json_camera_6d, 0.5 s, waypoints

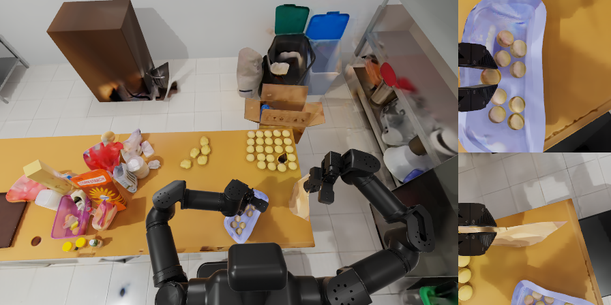R 370 169 1030, 2 49 87, -97 -20 13, 9. L 68 296 1162, 2 49 87, -52 75 -41, 25. Camera 1228, -2 -49 -87
{"right": {"position": [0.370, 0.169, 1.030], "rotation": [-0.236, 0.852, -0.468, -0.972, -0.198, 0.131], "gripper": 0.009}, "left": {"position": [0.068, 0.296, 1.162], "rotation": [0.852, 0.449, -0.269, -0.523, 0.748, -0.409], "gripper": 0.025}}

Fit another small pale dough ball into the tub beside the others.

{"right": {"position": [0.370, 0.168, 1.030], "rotation": [-0.236, 0.852, -0.468, -0.972, -0.197, 0.131], "gripper": 0.000}, "left": {"position": [0.068, 0.319, 1.198], "rotation": [0.847, 0.458, -0.270, -0.531, 0.743, -0.407], "gripper": 0.038}}
